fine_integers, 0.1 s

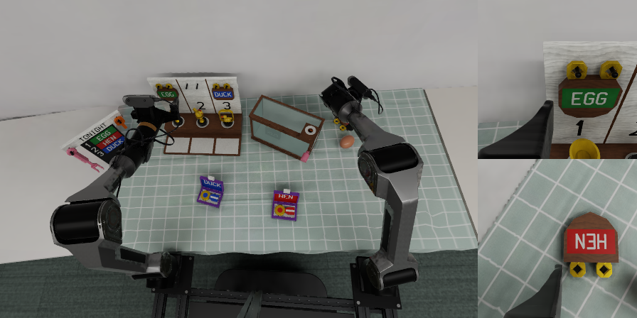R 492 -285 77, 26 -40 -88, -84 -55 0, 85. L 485 316 207, 94 -6 -32, -6 -100 -1, 86. Camera 0 0 850, 39 10 -91, 2 -100 -9
49222,-28450,7690,24945,-13537,6346,8500,48461,31640,20706,25274,-842,18101,8606

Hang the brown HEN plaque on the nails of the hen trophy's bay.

50223,-28895,6477,24652,-13540,6668,8502,48145,31726,20608,25457,-630,17947,8594
